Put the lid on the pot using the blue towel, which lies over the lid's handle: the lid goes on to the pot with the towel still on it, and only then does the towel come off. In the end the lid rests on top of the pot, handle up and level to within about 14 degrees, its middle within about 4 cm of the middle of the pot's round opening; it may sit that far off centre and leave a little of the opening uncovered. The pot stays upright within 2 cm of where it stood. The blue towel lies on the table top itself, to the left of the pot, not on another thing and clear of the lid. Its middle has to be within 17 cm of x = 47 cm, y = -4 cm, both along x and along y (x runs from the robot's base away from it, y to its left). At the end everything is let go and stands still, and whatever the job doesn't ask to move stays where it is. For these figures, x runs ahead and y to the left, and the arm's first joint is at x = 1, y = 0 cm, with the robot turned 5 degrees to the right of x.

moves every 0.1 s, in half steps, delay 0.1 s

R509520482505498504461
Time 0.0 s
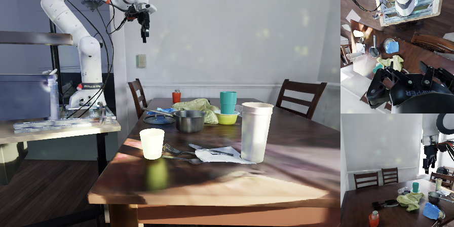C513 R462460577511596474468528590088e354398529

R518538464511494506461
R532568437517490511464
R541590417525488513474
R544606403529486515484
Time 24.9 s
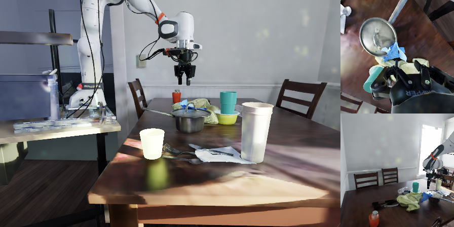C513 R519523510500600500436500577060e420398538

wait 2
R500514504496490494494
R502528507491480488494
R501544513485470482500
R499556521485464477500
R495562526484460475500
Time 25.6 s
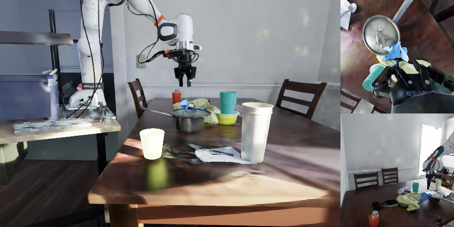C513 R521526509504600495430507571054e421398538

R492562527484458475500
R492556523485460477500
R493550519485462477500
R499552515490472481500
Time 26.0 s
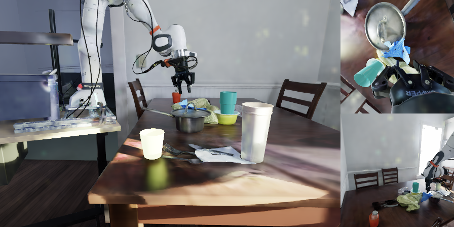C513 R521535512517598488419521555054e423399540

R500556511494482487500
R504558506498488493500
R508556501500494494500
R512548496500496494500
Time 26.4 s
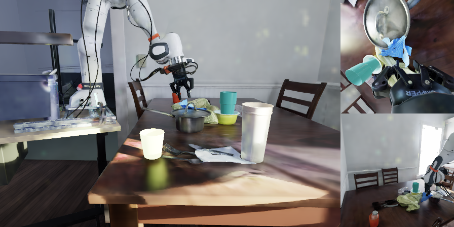C513 R521543513522597486416526547054e427402541

R512532496500498494500
R516526497
R515520499
R515518499502498494500
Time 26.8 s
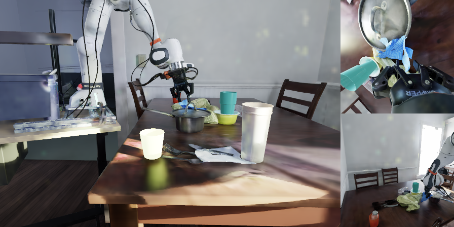C513 R521549513522596486415526546054e432405542

R513518499
R513518499
R511518498
R511518500
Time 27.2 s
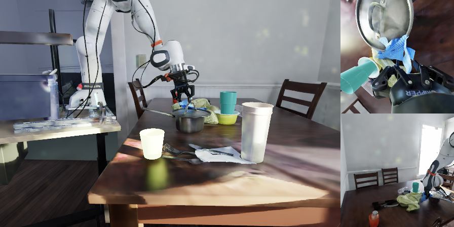C513 R522552512522597486415526546054e435407541

R510512502
R508506501
R508500503502498494500
R508498503502498494500
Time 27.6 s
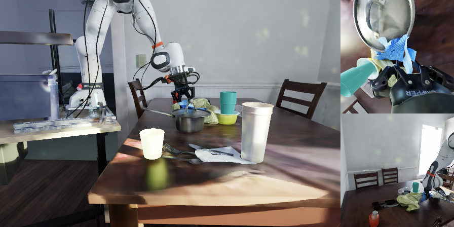C513 R523554512522597486415526546054e437408541

R508498503502500494500
R506498502502500494500
R504498501
hold
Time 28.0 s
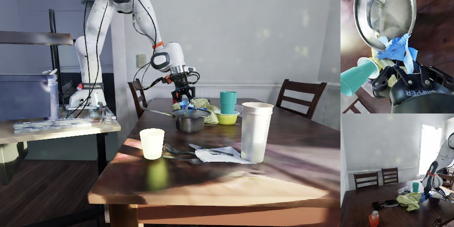C513 R524554512523596486416527546054e437408540

hold
R496500500
R495500502
R495500502
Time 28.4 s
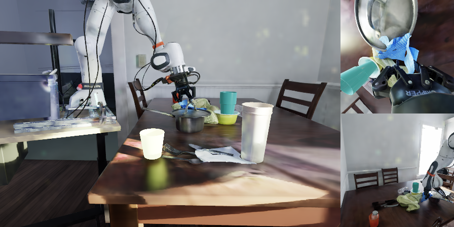C513 R524554512524596487416528546054e437408540

R495500502
R496500500
hold
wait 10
R499498502500500500460
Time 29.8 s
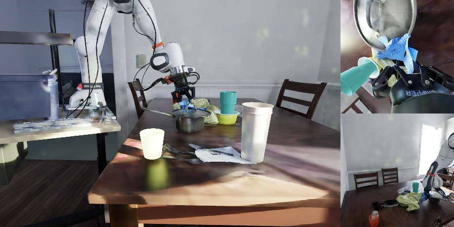C513 R524554512524596487416528546054e437408540

R499498502500500500460
R499498502500500500460
R499498502500500500460
R499498502500500500469
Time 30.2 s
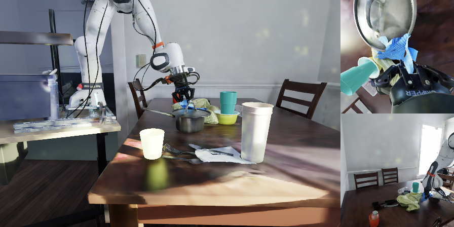C513 R524554512524596487416528546026e437408540

R499498502500500500480
R499498502500500500489
hold
hold
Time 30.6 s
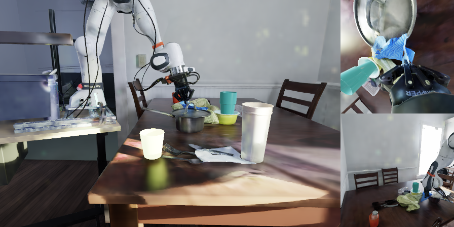C513 R524554512524596487416528546002e437408540

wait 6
R498486499
R496472500
R492444505
R486424510
R477404517
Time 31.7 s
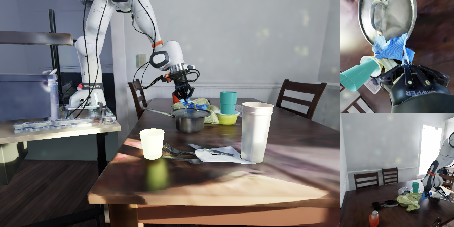C513 R524550512526596486416529546001e434406541

R471394521
R464392527
R460396532
R458408534
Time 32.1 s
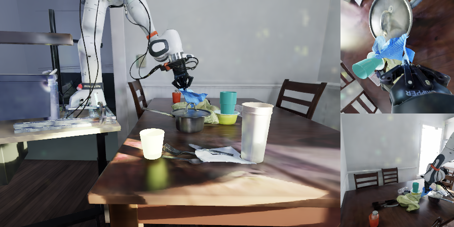C513 R522535515525596486416529546001e422399540

R460418532
R469446521
R480470508
R489488496
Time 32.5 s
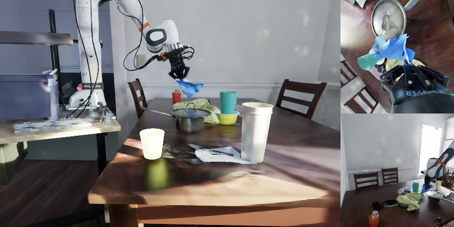C513 R518524521525596488416528546001e409394536

R495498492
R499500491
R502498490
R503498492
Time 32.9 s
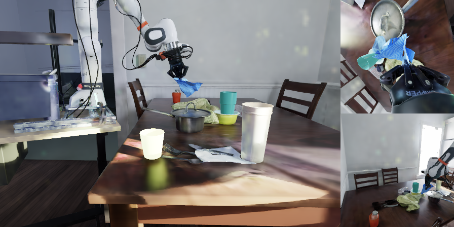C513 R516523521525596488416528546001e407393535

R505498493
R506496496
R507496498
R507496498
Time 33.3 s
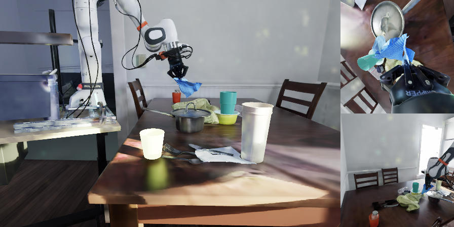C513 R516523520524596487416528546001e407393535

R504498500
hold
hold
hold
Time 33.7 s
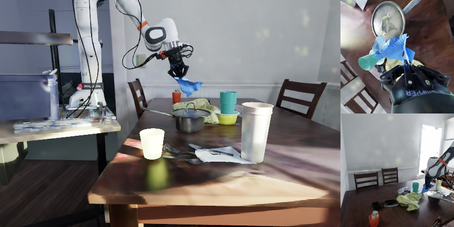C513 R516523520524596487416528546001e407393535

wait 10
R492504527506502502499
R482506555511504504499
R467508595521506506499
R454508626528508506499
R443506643533508508499
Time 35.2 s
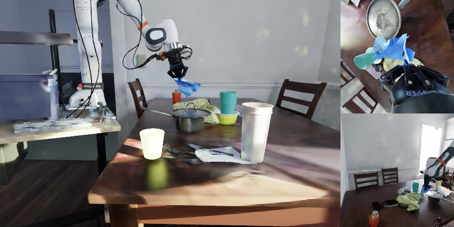C513 R515524527522597490416524549001e407393536

R436502651535510509499
R432498650535510509499
R433496648536510507499
R432496645538510507499
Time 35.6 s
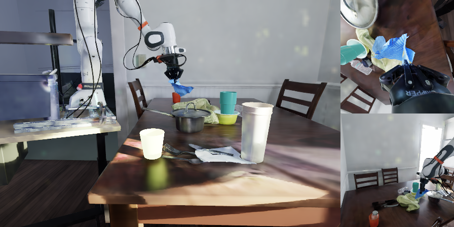C513 R508527549517598504418512556001e405393538

R432496644538510507499
R433498642536508507499
R434498640536506507499
R436504639536506507499
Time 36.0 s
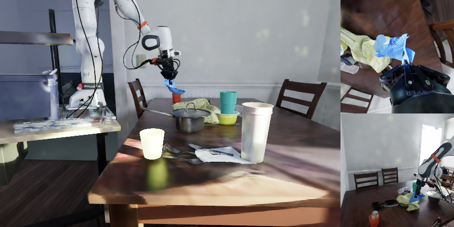C513 R499528575512597522422496563001e403393541

R440512635536508507499
R446534625534508506499
R454558615532508505499
R467592595520506503499
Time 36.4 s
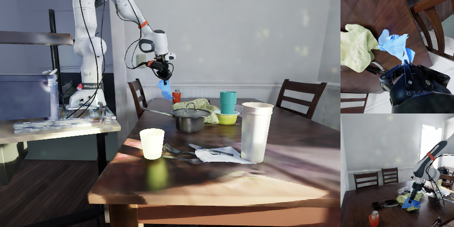C513 R490530595509592539426480564001e404393545

R484616579507502498499
R500632558
R509642544495500496499
R516626525493500495499
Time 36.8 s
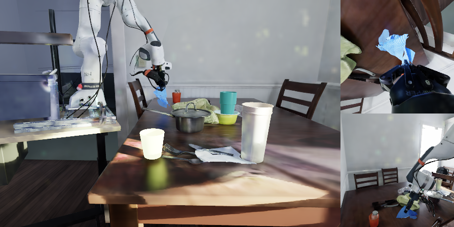C513 R484544608507588546427473563001e411398557

R519606513494500493499
R520566503496500494499
R500500500500500500498
R500500500
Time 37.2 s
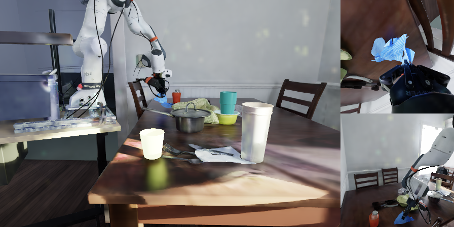C513 R485554612507589546427473563002e418404567

R497500497
R497500497
R497500497
R497500497
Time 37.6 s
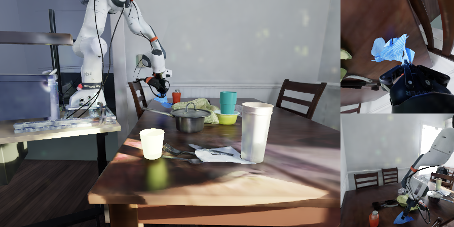C513 R485554612507589546427473563001e418404567

R497500497500500500540
R497500497500500500540
R497500497500500500540
R497500497500500500540
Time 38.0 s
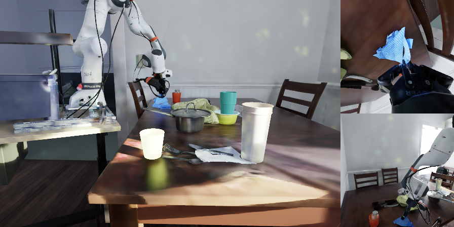C513 R485554612507589546427473563019e418404567

R498500495500500500537
R498500495500500500528
R500500496500500500518
R499498497500500500509
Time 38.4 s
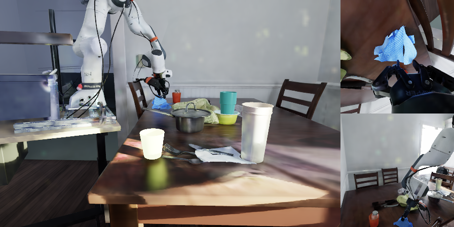C513 R485554612507589546427473563056e418404567

hold
hold
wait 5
R499470491
R497444484
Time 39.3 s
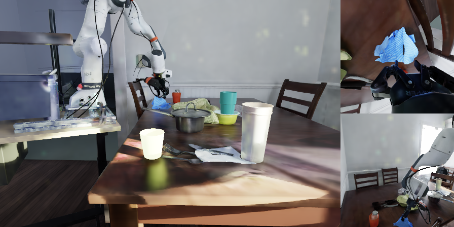C513 R485554611506589545427473563061e418403566

R495404473
R494370464
R490350458
R485342454505504498500
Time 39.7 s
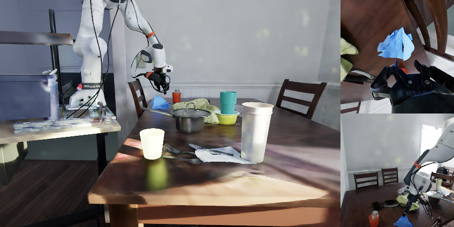C513 R485544608506590544426474562061e412398558

R480386467505504498500
R478432479506504500500
R478474490505504504500
R485498494502502505500
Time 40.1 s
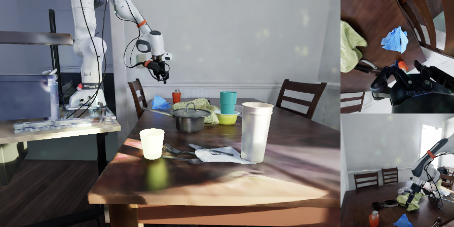C513 R485526604509589545426476563061e400392543

R492506497
R496504499
hold
hold
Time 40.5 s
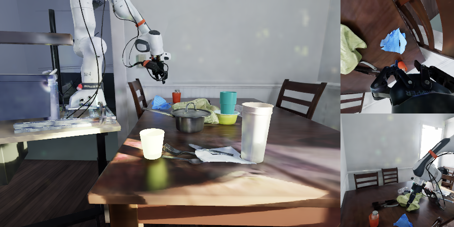C513 R483526603508589546427474563061e399392542

R503500503
R502500505
R502500505
R502500505
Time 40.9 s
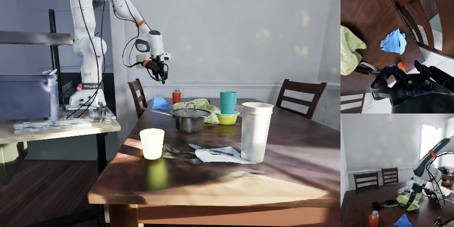C513 R483527603507589546427473563061e399392542

R505500504
R506500502
R506500502
R504500501
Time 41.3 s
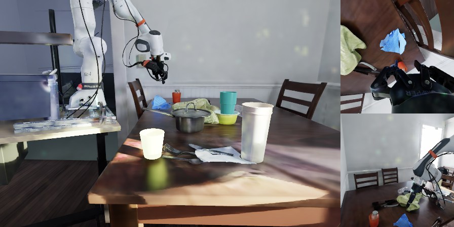C513 R483526603507589546427473563061e399392542

R502502501
hold
hold
hold
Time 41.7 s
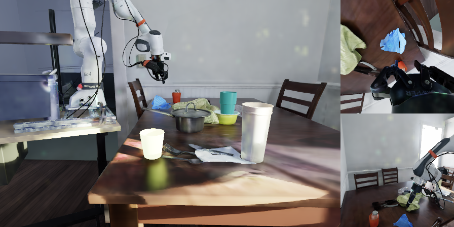C513 R483526603507589546427473563061e399392542

hold
hold
hold
hold
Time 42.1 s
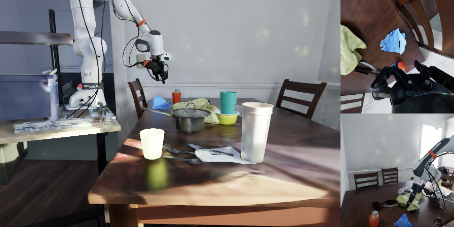C513 R483527603507589546427473563061e399392542

hold
hold
hold
hold
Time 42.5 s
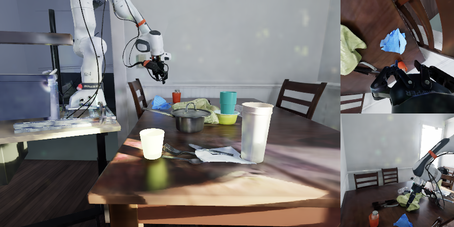C513 R483527603507589546427473563061e399392542

done
